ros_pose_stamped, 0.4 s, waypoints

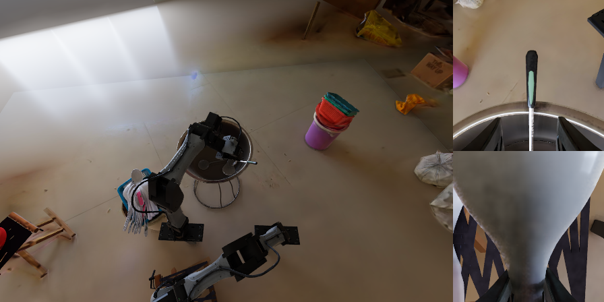R -229 193 373, -7 22 -97, 95 32 0, 23. L 283 -35 645, -11 -81 -57, -90 33 -30, 40. Camera -133 8 1352, 52 2 -85, 3 -100 0
right_pose: {position: {x: -0.2289, y: 0.1930, z: 0.3730}, orientation: {x: -0.578, y: -0.807, z: -0.070, w: 0.096}}
right_gripper: {position: 0.0231}
left_pose: {position: {x: 0.2832, y: -0.0354, z: 0.6450}, orientation: {x: 0.450, y: -0.764, z: 0.363, w: 0.287}}
left_gripper: {position: 0.0395}

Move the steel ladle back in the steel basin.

right_pose: {position: {x: -0.2282, y: 0.1813, z: 0.3582}, orientation: {x: -0.572, y: -0.817, z: -0.031, w: 0.066}}
right_gripper: {position: 0.0000}
left_pose: {position: {x: 0.2813, y: -0.0355, z: 0.6351}, orientation: {x: 0.451, y: -0.783, z: 0.331, w: 0.273}}
left_gripper: {position: 0.0401}
